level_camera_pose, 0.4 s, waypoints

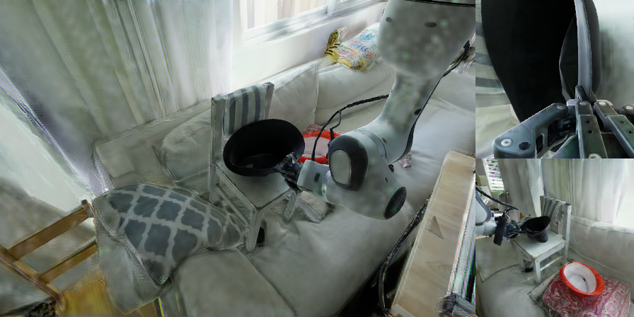R 90 529 501, -52 45 73, 23 89 -39, 3. Camera 884, -5 69 73, 100 7 0
R523632375448545573523589461003

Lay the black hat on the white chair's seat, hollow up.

R523632375449546573524589461000
